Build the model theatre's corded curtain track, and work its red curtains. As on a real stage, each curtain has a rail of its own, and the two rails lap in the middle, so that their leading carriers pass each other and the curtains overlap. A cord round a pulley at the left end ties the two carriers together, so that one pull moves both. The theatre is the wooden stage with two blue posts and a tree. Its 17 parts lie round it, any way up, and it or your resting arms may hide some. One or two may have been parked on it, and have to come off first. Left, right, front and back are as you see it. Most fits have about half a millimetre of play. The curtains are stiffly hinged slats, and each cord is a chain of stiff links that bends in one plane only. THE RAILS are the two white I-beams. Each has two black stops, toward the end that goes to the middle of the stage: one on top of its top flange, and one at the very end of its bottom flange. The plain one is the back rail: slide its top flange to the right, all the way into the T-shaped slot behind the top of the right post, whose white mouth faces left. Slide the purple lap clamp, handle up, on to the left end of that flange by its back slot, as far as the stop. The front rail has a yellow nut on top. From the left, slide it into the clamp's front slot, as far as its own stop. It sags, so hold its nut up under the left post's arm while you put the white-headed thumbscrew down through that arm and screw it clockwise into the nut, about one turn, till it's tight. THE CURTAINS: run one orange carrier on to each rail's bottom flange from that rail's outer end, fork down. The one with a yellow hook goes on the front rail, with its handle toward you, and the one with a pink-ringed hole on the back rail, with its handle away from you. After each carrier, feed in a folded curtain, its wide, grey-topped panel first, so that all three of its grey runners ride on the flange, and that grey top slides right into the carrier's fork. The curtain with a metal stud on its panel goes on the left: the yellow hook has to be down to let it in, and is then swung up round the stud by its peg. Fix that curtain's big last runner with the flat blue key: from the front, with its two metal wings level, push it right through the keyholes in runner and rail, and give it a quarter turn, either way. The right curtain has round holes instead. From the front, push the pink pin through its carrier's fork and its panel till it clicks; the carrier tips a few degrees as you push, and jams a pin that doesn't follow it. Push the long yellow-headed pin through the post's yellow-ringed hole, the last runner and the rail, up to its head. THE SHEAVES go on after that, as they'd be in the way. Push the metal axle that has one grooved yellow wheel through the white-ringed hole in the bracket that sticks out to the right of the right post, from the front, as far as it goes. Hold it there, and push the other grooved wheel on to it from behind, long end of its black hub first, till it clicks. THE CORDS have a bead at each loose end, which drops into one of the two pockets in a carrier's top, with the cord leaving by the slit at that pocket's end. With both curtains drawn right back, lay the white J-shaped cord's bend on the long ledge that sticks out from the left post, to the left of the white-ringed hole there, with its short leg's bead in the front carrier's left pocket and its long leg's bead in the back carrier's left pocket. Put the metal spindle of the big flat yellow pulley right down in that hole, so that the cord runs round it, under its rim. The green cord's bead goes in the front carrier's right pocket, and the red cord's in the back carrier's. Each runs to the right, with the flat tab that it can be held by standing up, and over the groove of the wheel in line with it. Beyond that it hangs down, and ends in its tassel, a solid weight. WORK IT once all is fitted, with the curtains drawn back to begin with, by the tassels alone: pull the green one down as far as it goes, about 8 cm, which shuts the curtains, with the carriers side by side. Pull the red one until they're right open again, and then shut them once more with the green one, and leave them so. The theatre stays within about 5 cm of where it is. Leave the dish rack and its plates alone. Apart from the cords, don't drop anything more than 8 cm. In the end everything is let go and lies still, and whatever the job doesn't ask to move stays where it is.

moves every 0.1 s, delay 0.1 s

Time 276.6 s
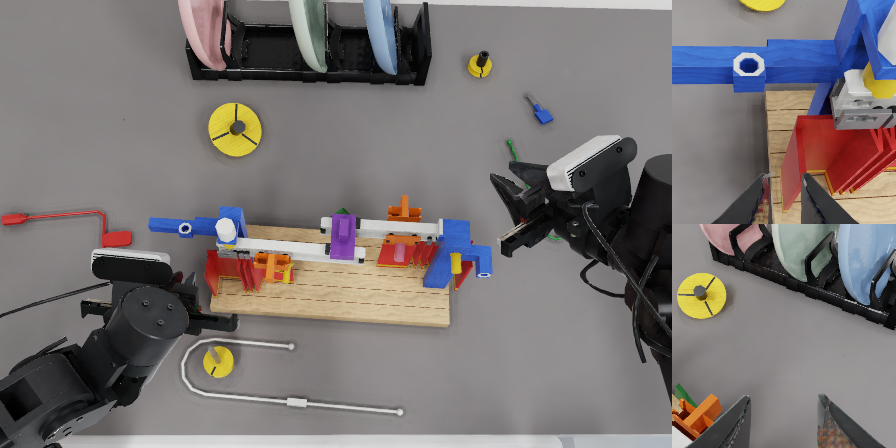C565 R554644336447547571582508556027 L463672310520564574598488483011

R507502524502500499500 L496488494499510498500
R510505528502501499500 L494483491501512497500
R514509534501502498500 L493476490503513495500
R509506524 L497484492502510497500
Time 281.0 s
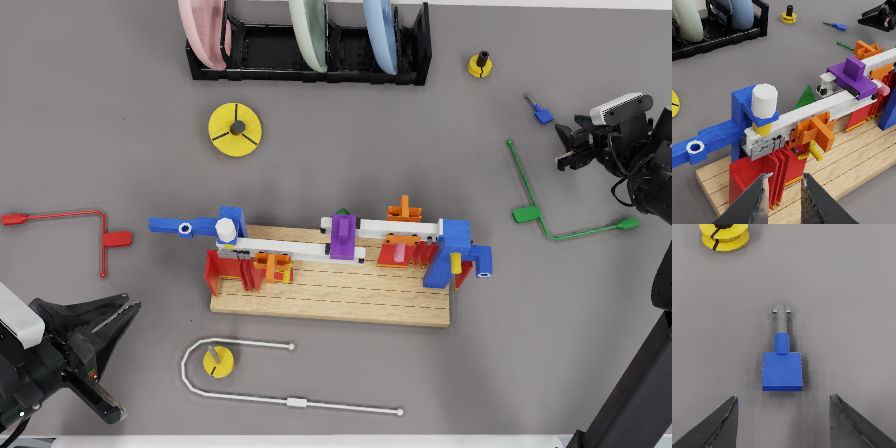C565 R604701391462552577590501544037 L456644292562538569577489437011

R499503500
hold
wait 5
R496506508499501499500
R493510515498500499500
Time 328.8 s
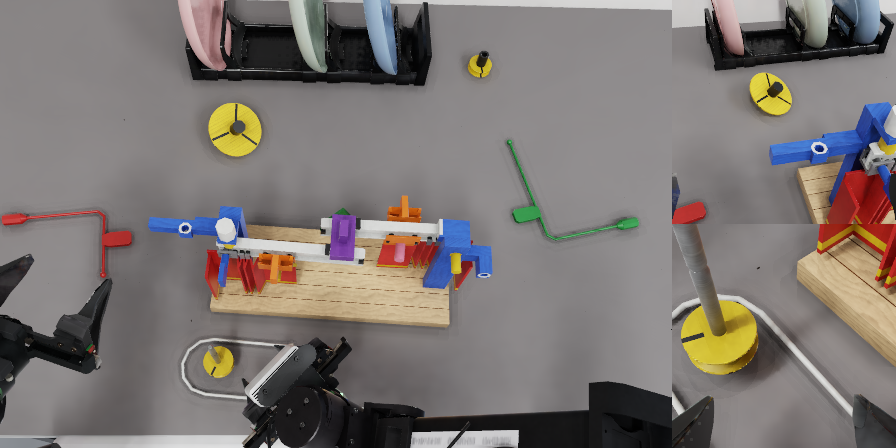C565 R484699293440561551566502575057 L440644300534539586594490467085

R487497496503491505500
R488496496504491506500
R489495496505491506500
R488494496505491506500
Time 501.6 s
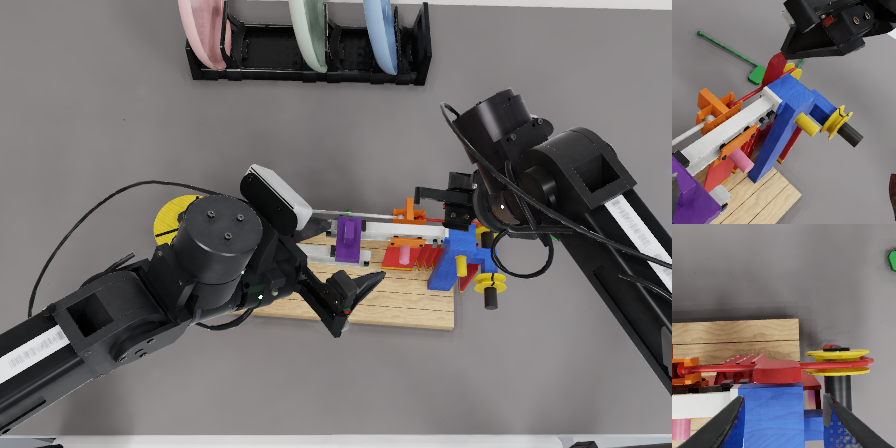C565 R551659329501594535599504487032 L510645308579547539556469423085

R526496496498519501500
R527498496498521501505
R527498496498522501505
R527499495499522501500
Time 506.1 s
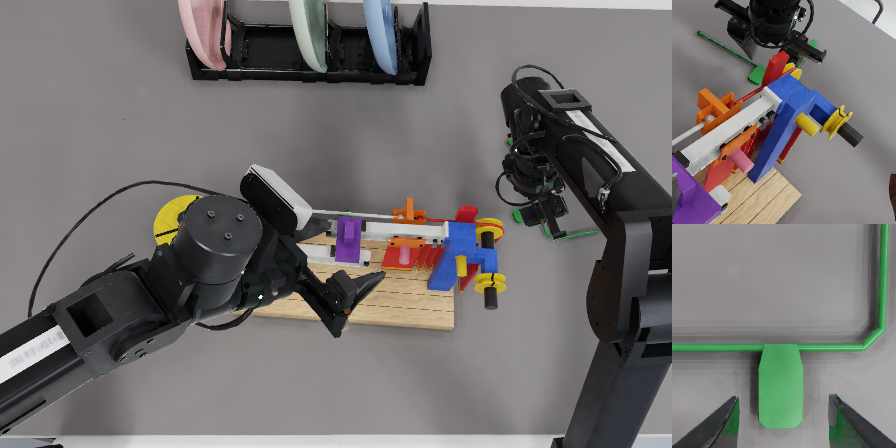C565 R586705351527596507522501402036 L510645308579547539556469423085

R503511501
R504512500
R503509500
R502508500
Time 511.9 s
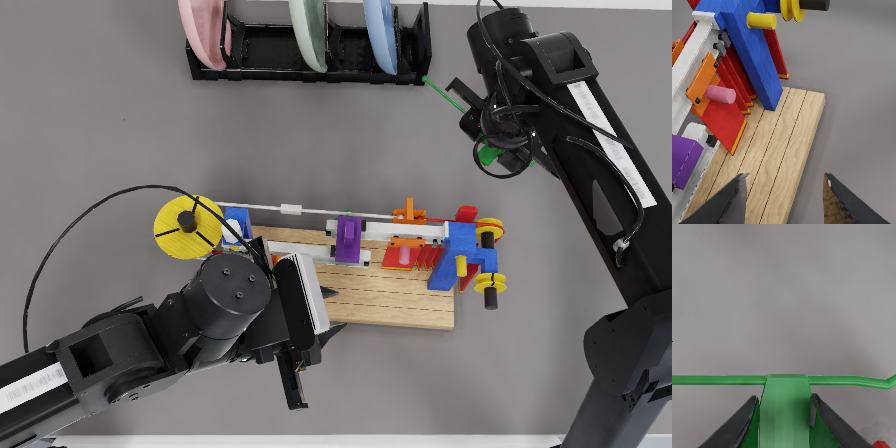C565 R561668356512594532575513435021 L506659296572561531523521405029

R475482493502482501490 L503503501516508507492
R472479490502480501490 L506502504519508507500
R469480489503479502490 L508500508520508506500
R471483487502479501490 L510496512521506505500
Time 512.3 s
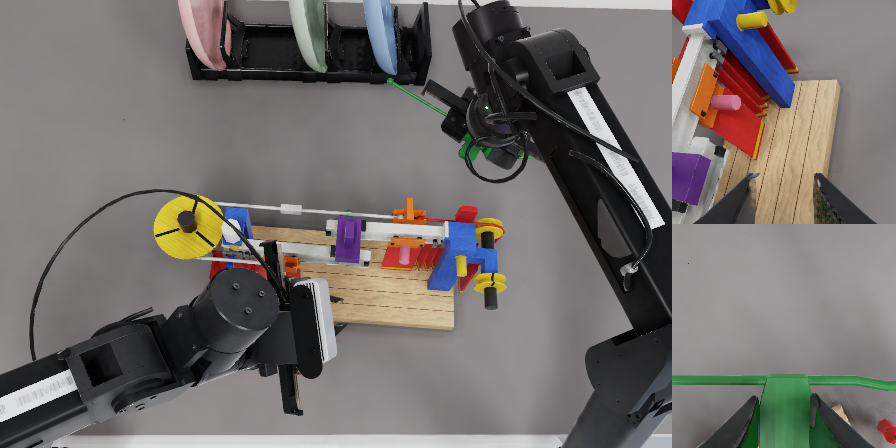C565 R552661354504593536587515453021 L507661296571561536511541410021

R472484486502478501490 L512493515522505503500
R473484485502478501490 L513491517522504503500
R473483484503478502490 L514489517522503503500
R474483483504479502490 L513487516522501503500
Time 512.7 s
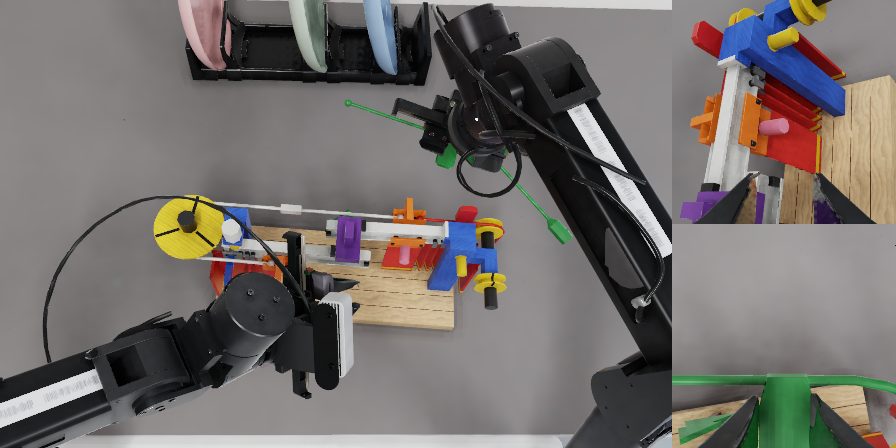C565 R542654348493592538596516478021 L511659301570553547502565424021

R474484482504479502490 L513486516523500503500
R478488485503482501490 L511486516523500503500
R482491488502485501490 L510486516522499504500
R487494491501489501490 L509485515522498504500
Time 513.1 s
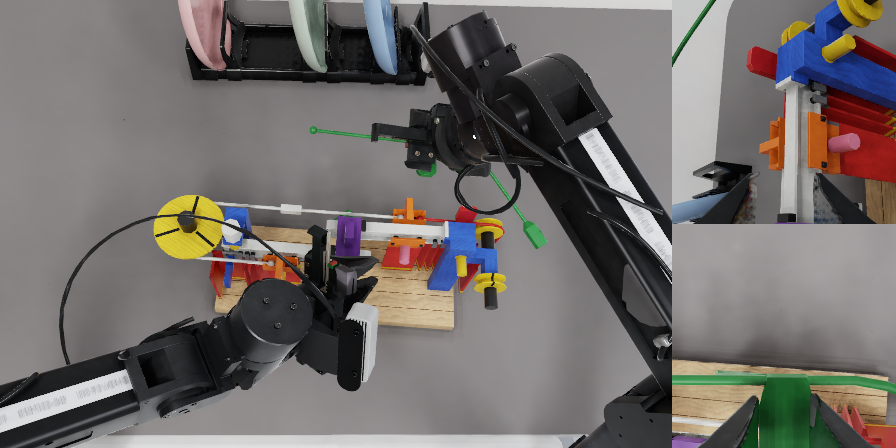C565 R534648342483590539598518502021 L516656307569541560498584445021

R489493493502491502490 L509485513522497505500
R490493494502492502490 L507485512521496505500
R489493494502492502490 L506485512521496506500
R490495494502492502490 L504485511521495506500
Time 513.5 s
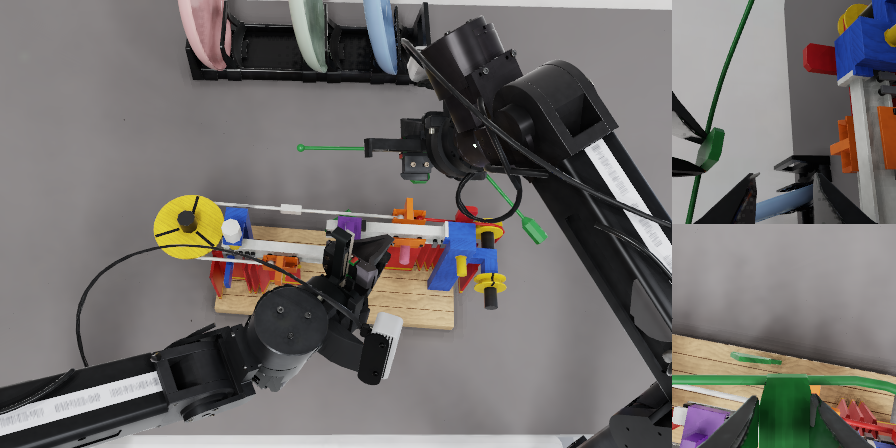C565 R531646339479590539598517513021 L519652312564528572493595470021

R490494494502493502490 L503486509519494506500
R492496497501495502490 L501491506513495504500
R492498498501495501490 L500492505511495504500
R493497497501495502490 L500492505511495505500
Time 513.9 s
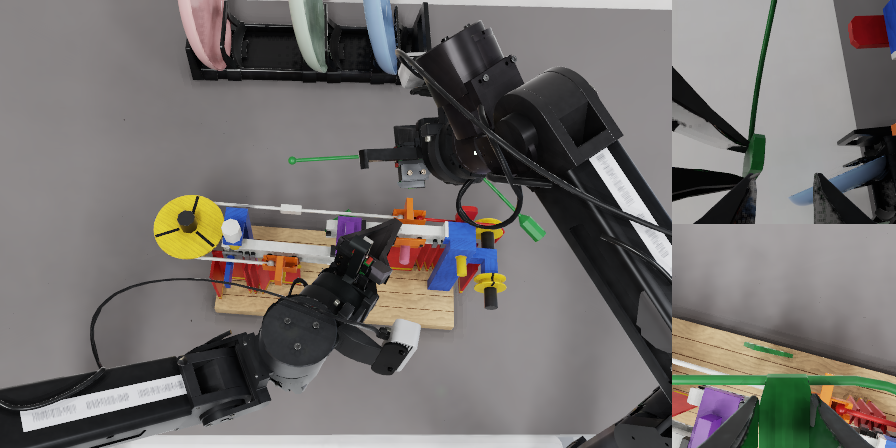C565 R529644337476589538596517520021 L520648315558516580487599490021

R492496497501495502490 L500493505512494505500
R492495496502494502490 L499492504512493505500
R491496496502494502490 L497492504512492506500
R492495496501495502490 L497493504511492506500
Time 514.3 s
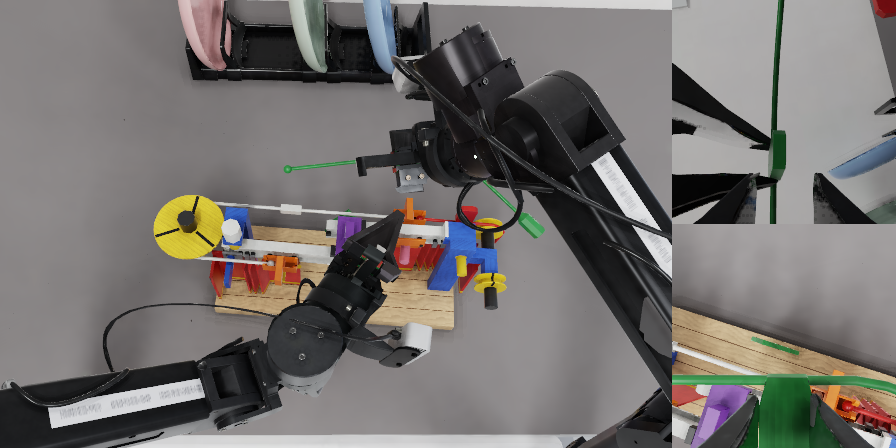C565 R527643335474589538595517525021 L521645316551507586480598504021

R494498499501496502490 L498496502507495503500
R495499500 L499499501503498501500
R495499501
R495500502
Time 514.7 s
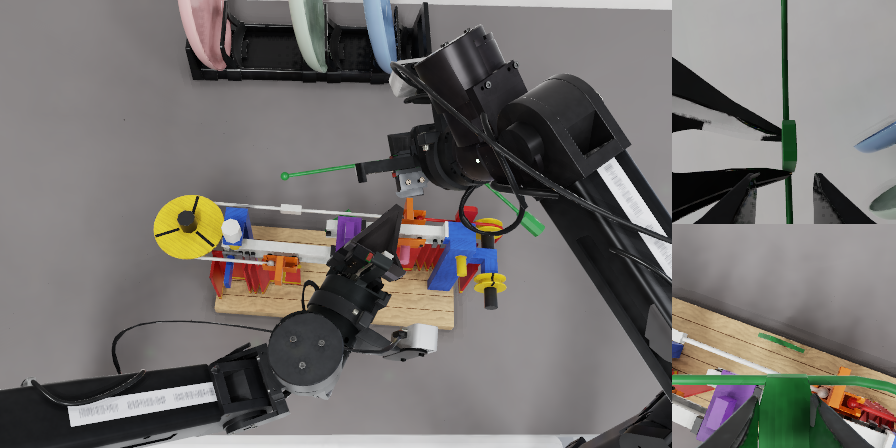C565 R526642334473588538594517528021 L520644317546502589476596511021

R495500502
R496500502
R497500501
R498500500
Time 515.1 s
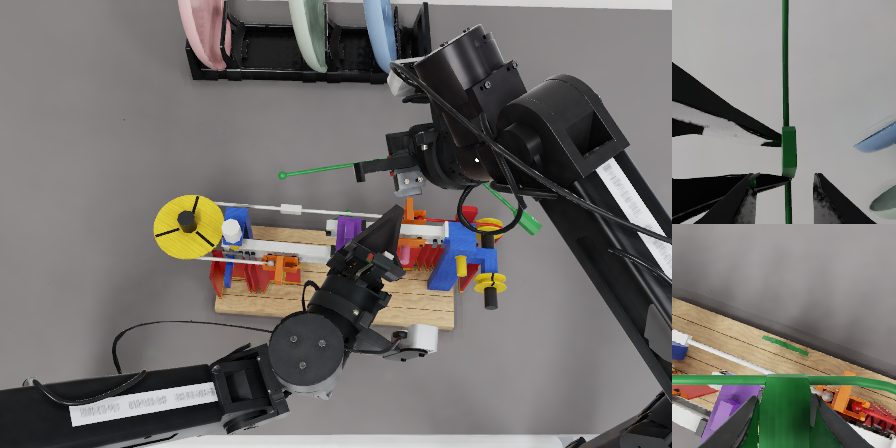C565 R526642334471588538594518529021 L520644317546502589476596511021

hold
hold
hold
L504500507501501499500
L508501512503501499500
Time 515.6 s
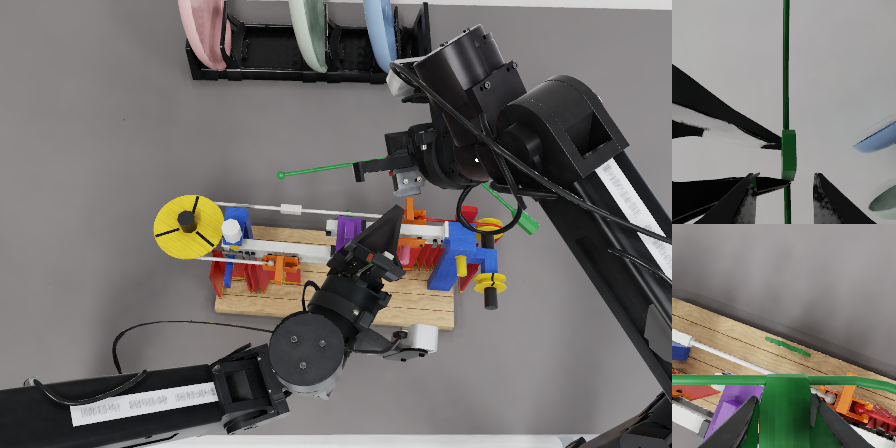C565 R525642334471588538594519529021 L520644317546502589476596511021

L510500513504501500500
L507496507504501500500
L506495505
L506495506
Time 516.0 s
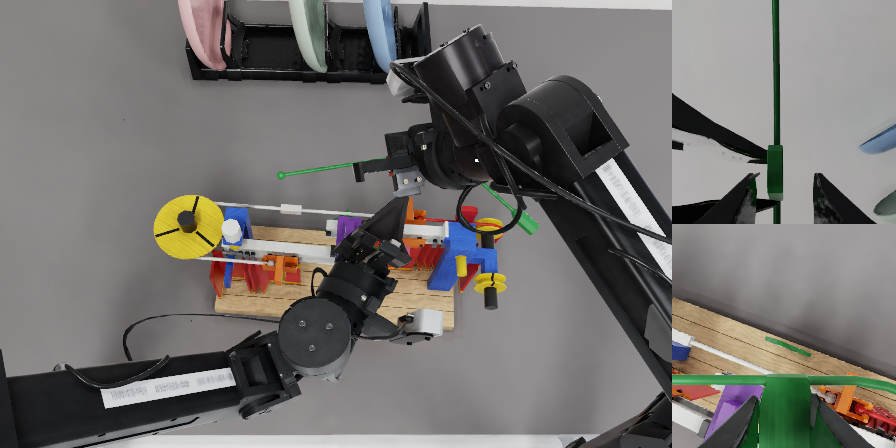C565 R525642334471588538594519530021 L522646322545499589476596513021

L506497507
L504498504
L505499503
L505498505
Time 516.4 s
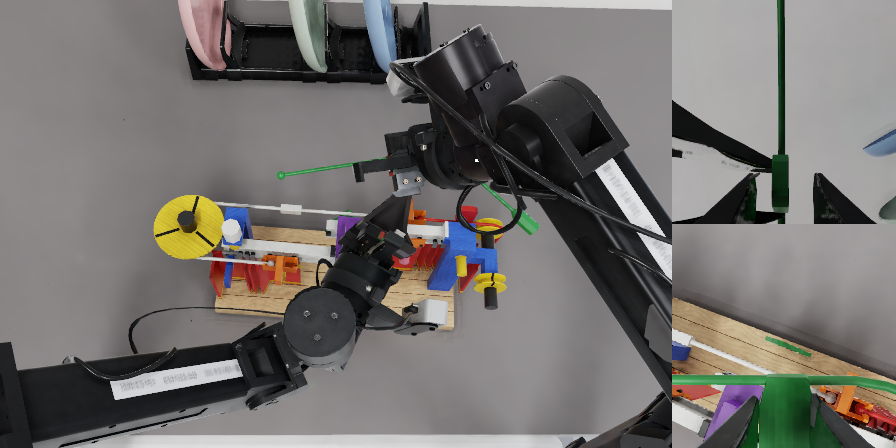C565 R525642334471588538594519530021 L523645324545498589476596514021

L506498506
L505498505
L504499502
L503500500
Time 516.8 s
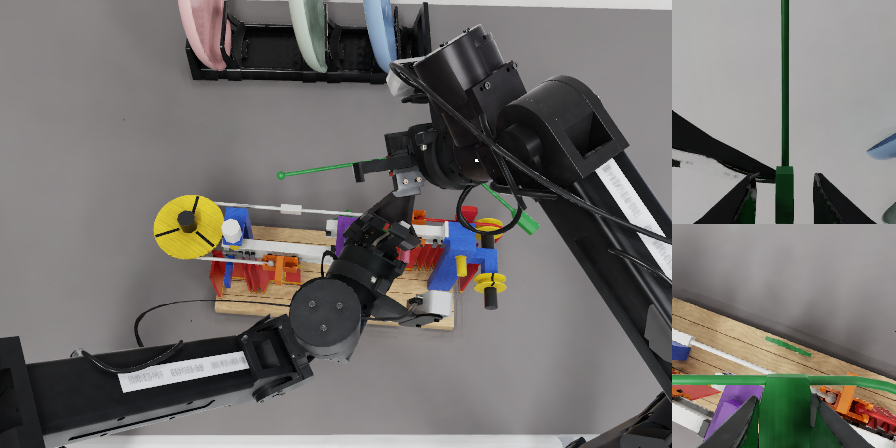C565 R525642334471588538594519530021 L524645326545498589477596514021

L502500499
L502499499
L502499500
hold
hold
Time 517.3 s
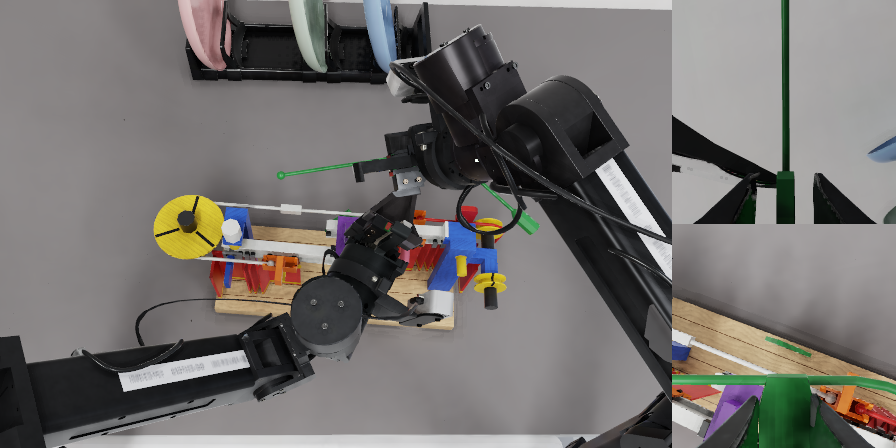C565 R525642334471588538594519530021 L525645326546498589476596514021

hold
hold
L500500500500500500479
L500500500500500500479
L500500500500500500492
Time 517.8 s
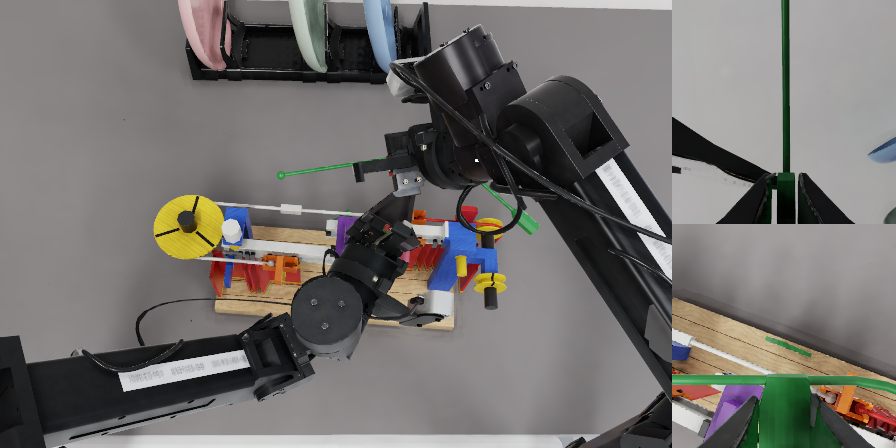C565 R525642334471588538594519530021 L525645326546498589476596514008

L500499499500501499495
L500499499500501499495
L500499500500501499495
hold
hold
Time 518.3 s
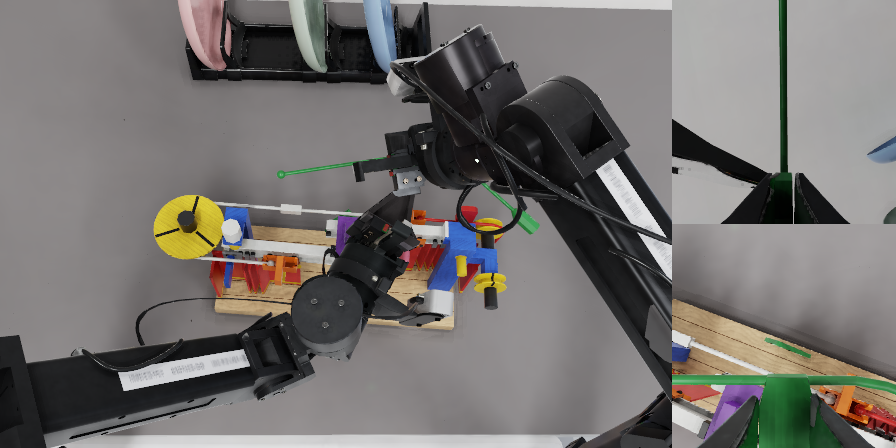C565 R525642334471588538594519529021 L525645326546498589476596514006

hold
hold
R500500500499500500514
R500500500499500499512
R500500500500500500509
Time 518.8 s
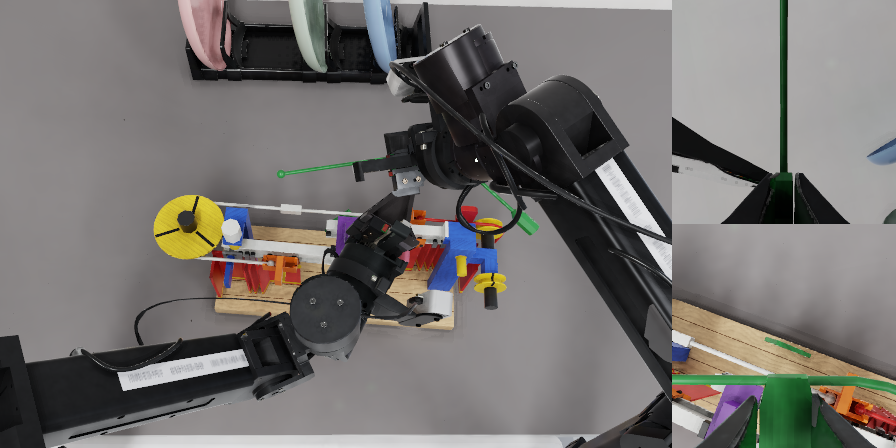C565 R525642334471588538594519529027 L525645326547498588476596515006

hold
hold
hold
R503493498
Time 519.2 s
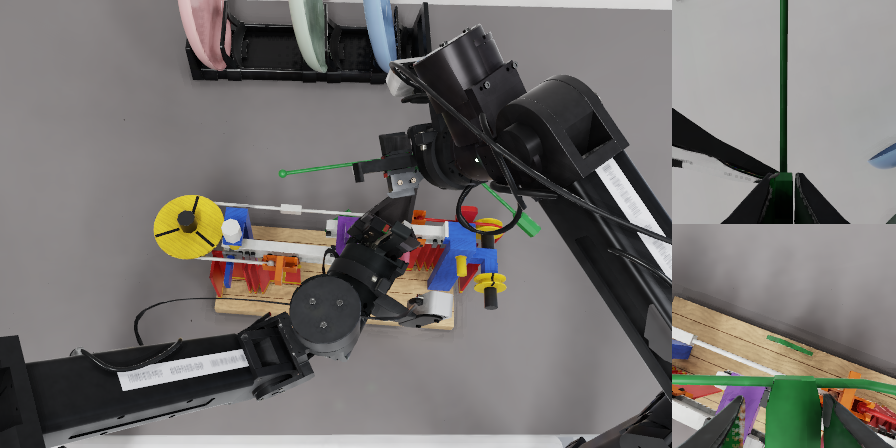C565 R525642334470588538594519530032 L525645326548498588477596515006

R505485494
R509475489
R512472485
R509484489
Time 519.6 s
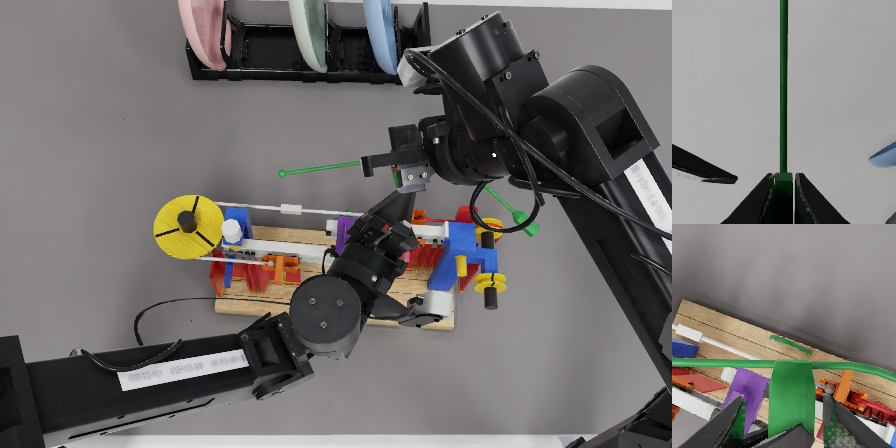C565 R527635332469587539593520530032 L525645326547498588477596515006

R505496494
R501502498
hold
hold
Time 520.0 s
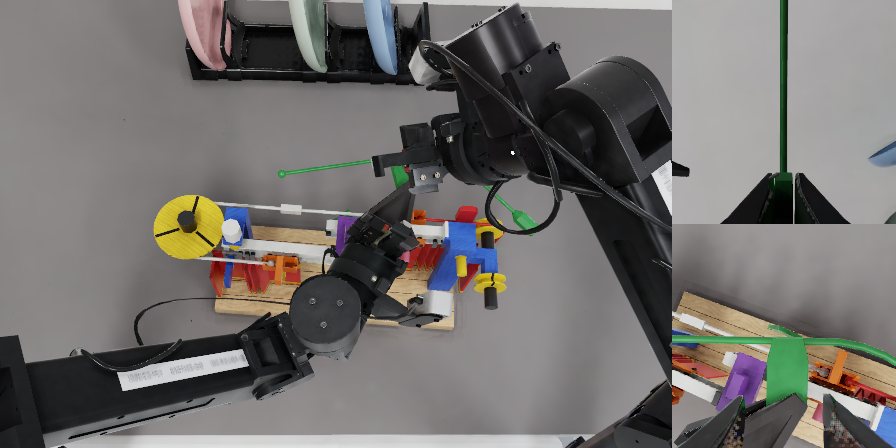C565 R528632330470587538594519530032 L525645326547498588477596515006

hold
R501493493504495500500 L500488508498499498495
R502486487507489501500 L499476517496499496495
R502485488507489502500 L499477516496500496495
R500488489507490502500 L498482518495500496495
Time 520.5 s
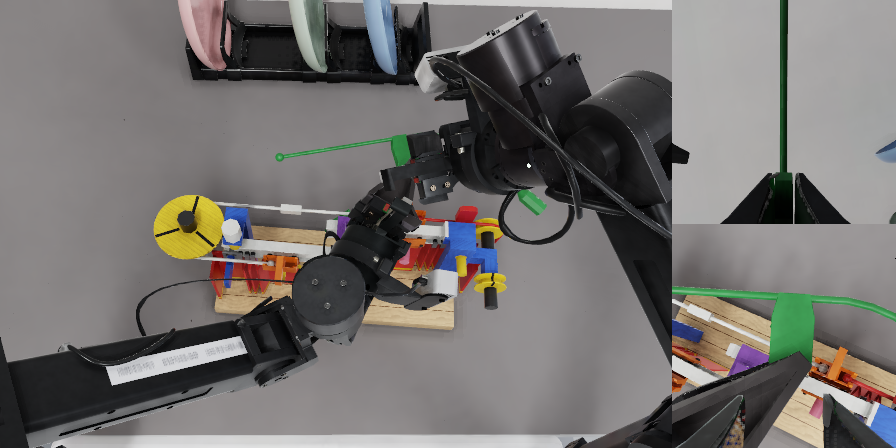C565 R529628327467585540591518537032 L524638330545498589481597512006

R499490489507489501500 L498484522493501496495
R499492493505492501500 L498490516495501497495
R498497495501496501500 L500498506497501499495
R497503497 L503502499
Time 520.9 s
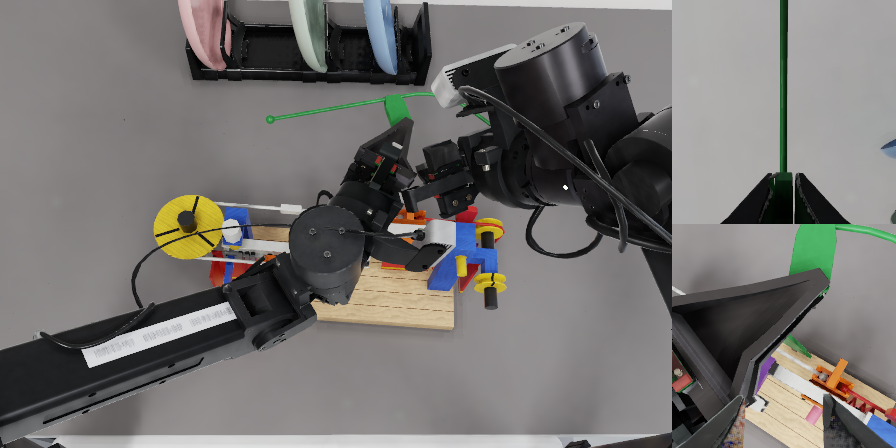C565 R530624324462581544587515547032 L523632337544501590486599506006

R498503498 L504502499
R498502498 L503500499
R497501498 L503500499
R497500498 L503500499
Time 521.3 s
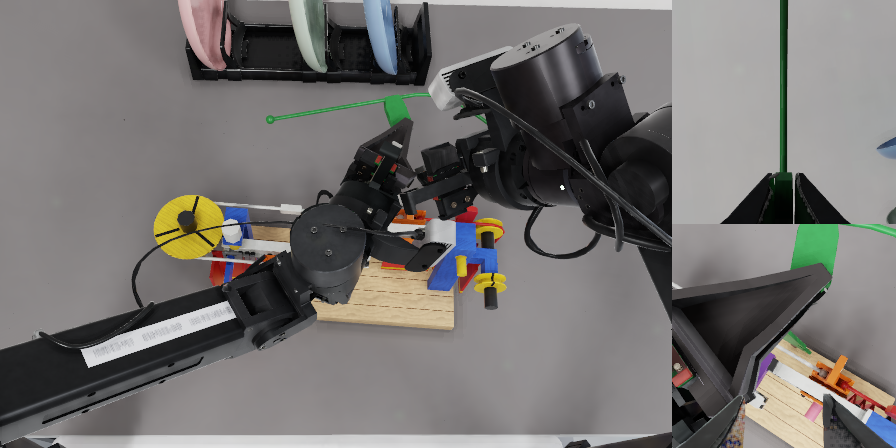C565 R530625324463582544587515547032 L523633337544502590485599505006

R497500498 L503500499
R497501498 L503500499
R497501499 L502500499
R497500499 L502500499
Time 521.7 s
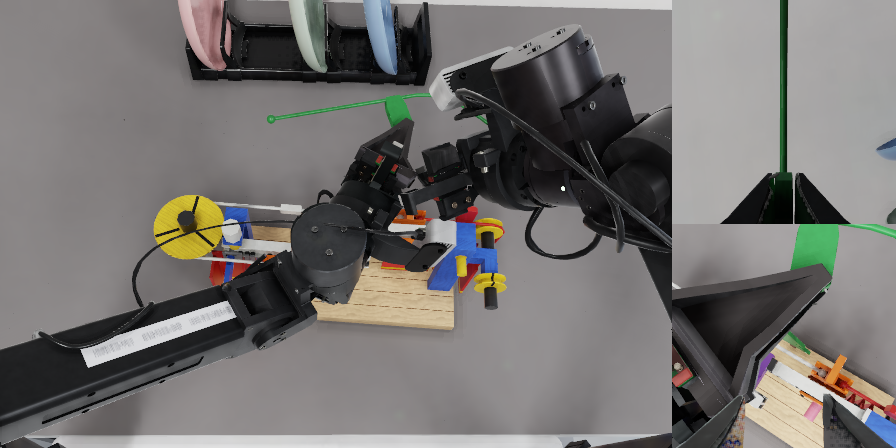C565 R530625324463582544587515547032 L523633337544502590485599505006

R497500499 L502500499
R497500499
R497500499
R497500499
R497500499
R501485497505495503505
R504470495512492506505
R504472495511494506500
R506467495514494505500 L498506502
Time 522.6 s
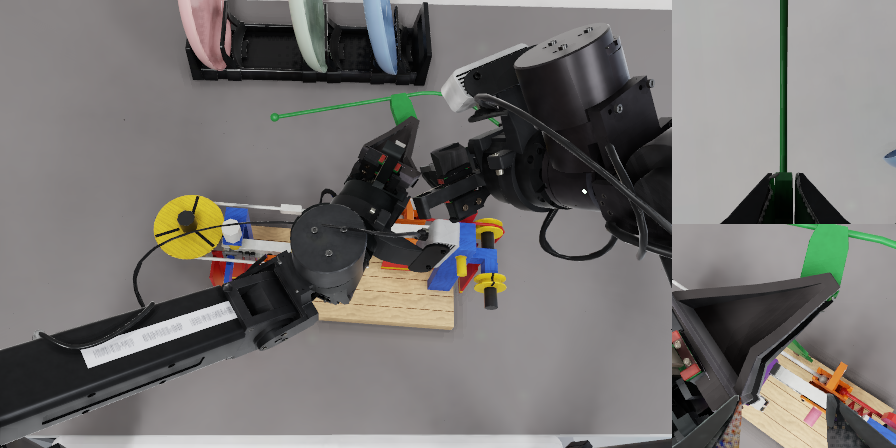C565 R530620322455577545583517554035 L524631336547500588487599506006

R518468500517499500500 L494504503500497501495
R519474502515501499500 L494502503500497500495
R520475498516500499500 L495500503
R520475493517498498500 L497499502
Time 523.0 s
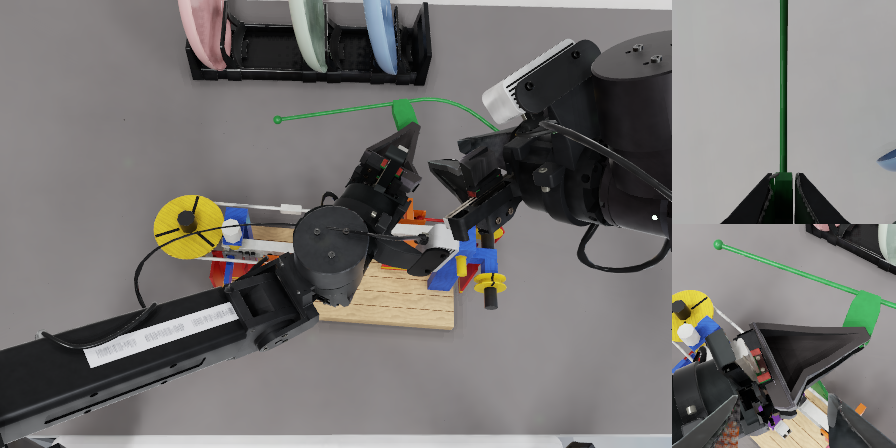C565 R530609318444566551575514564036 L524633336547502588485599506006

R519479487518494496500 L498499501
R517486483517492495500
R514497482515490493500
R512502481514490492500
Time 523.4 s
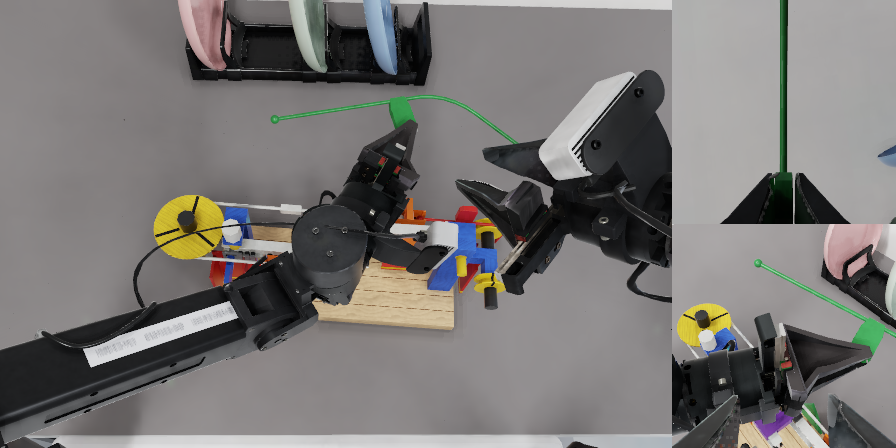C565 R532601309436556552564501577036 L524633337546501589486599506006

R510506481513490492500 L515502500495504498495
R510508481514490492500 L530505501489509497495
R509506491510495494500 L526506500490509497495
R508508491510495494500 L528511497488510498495
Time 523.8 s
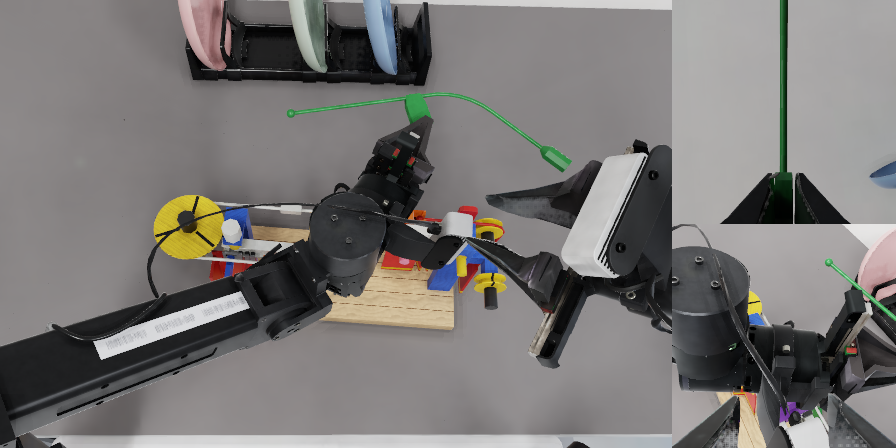C565 R533603300429552546547487587036 L529633337550506587489599500006

R506513486511493493500 L533511497486510497495
R505518481512490491500 L537513494483512496495
R503519482513489491500 L535517492482512496495
R502524484512489491500 L532518491481511497495
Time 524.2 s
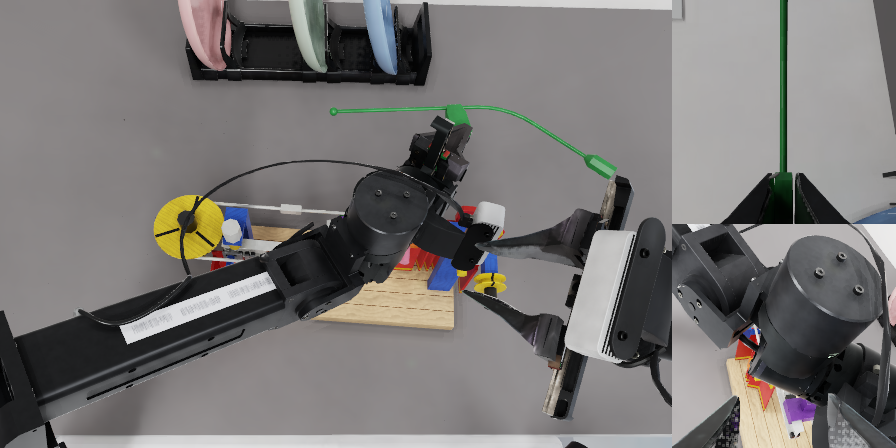C565 R531609291423552538529475592036 L540635337560517578493598484006

R502526484512490491500 L531517490480510497495
R504516494509496494500 L528517488479509498495
R508506506506503496500 L525519486479508498495
R508501510504507497500 L520520485478506499495
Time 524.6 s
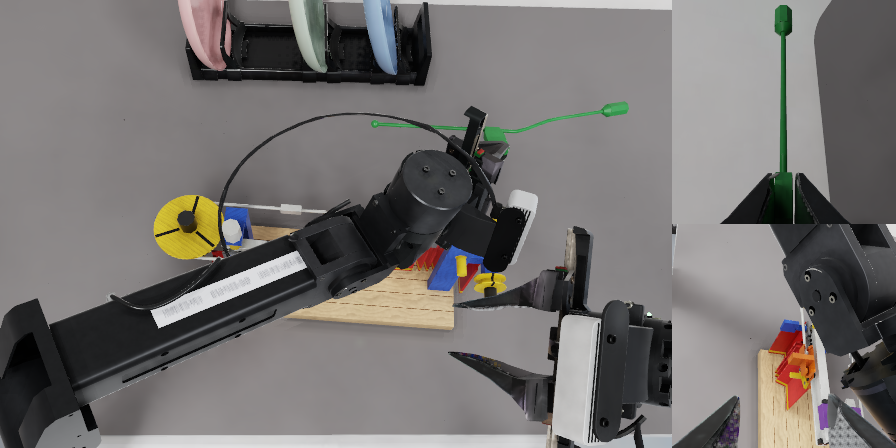C565 R529616282420554528510466593036 L550639334569531565494592462006

R508501509503507497500 L518520484478505499495
R509501510503507498500 L514519483478505500495
R509501511503508498500 L513519482478505500495
R506501506503505498500 L510520482478505501495
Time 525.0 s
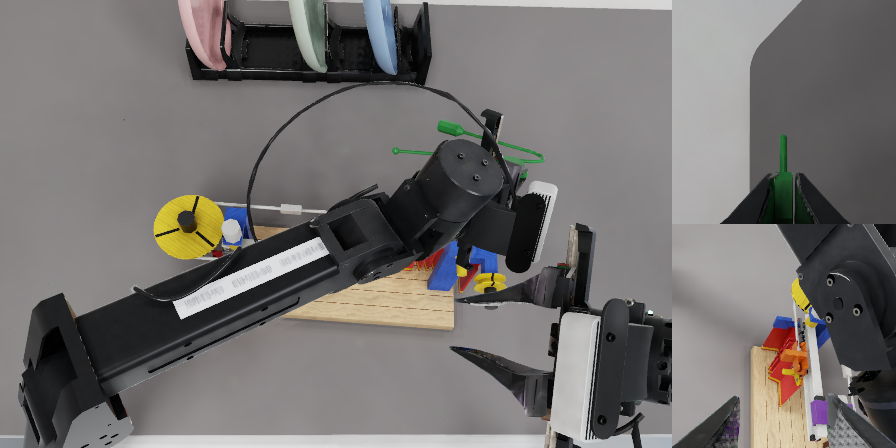C565 R529616284422554531512464593036 L556644330573545552494580440006

R504501504501503499500 L508520482478505501495
R503501503 L505520481478504501495
R501501500 L503519482478503501495
L501518483479503501495
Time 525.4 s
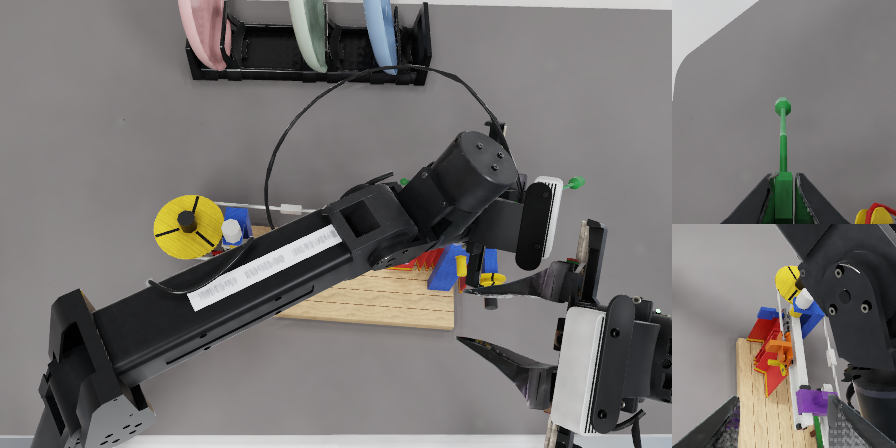C565 R531616285423554534515463592036 L558649324575556536492562422006

L499519485479502502495
L498516485480502502495
L498514484482502502495
L497512484483501502495
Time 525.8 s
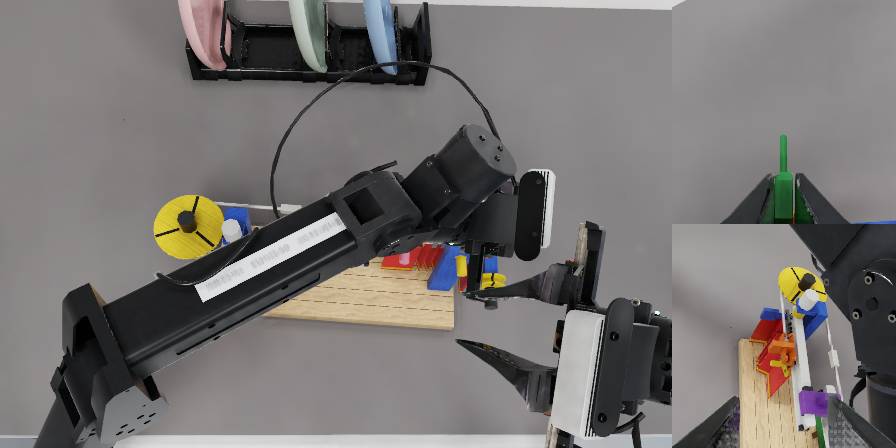C565 R530616285423554534514463592036 L558653320574564522491541409006

L496511484483501502495
L496510486484501502495
L496509487486501502495
L497508489489501502495
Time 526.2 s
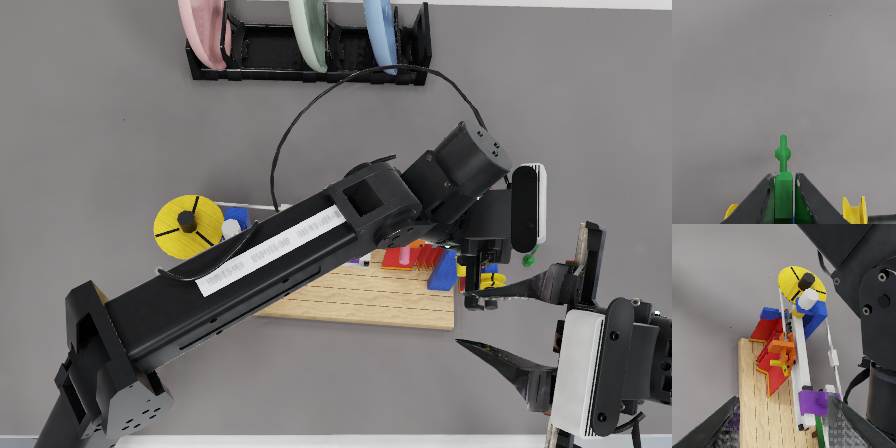C565 R530616285423554534514463592036 L556655316573568510491524403006

L498507490491501502495
L498506491491501502495
L497505491491501502495
L497505491491501502495
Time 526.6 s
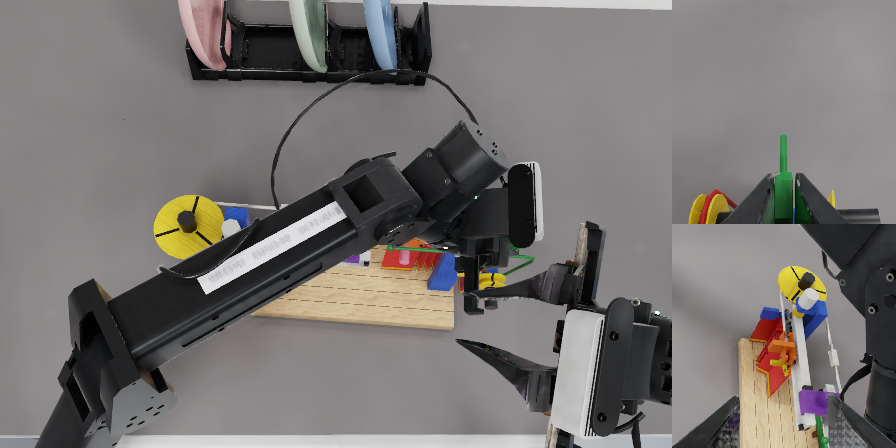C565 R530616285423554534514463592036 L555656314572569504492514401006

L497505491492501502495
L497505491492501502495
L497505491492501502495
L499505493494501501495
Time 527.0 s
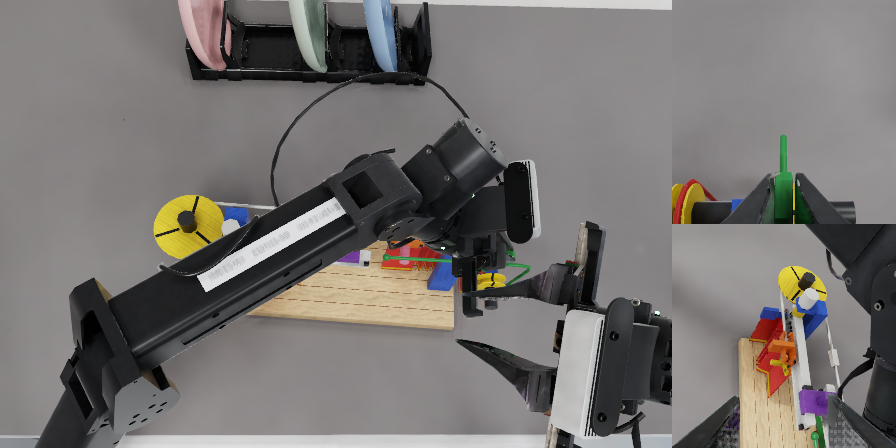C565 R530616285423554534514463592036 L554657312571571499493506400006

L500504495496501501495
L500504496497502500495
L500503496
L500503496
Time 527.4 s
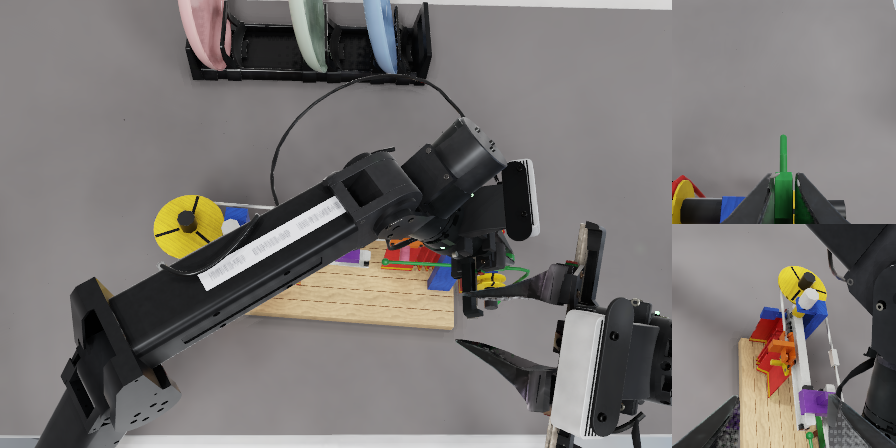C565 R530616285423554534514463592036 L554657312571571497493502400006

L500502496
L500502497
L500502498
L500502499
